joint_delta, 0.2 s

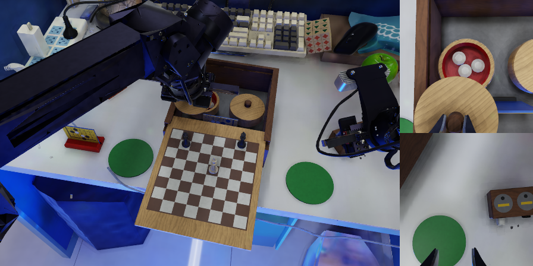R joints 6 98 77 -37 -9 -15, 434 -235 135, 48 20 -85, 39 -92 0, 25. L joints -34 132 127 -59 -15 -24, 489 42 136, 48 -3 -88, -8 -100 -1, 13. Camera 75 -28 605, 57 8 -82, 13 -99 0

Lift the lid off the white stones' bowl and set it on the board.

R500500500500500500501 L496473470516498496487
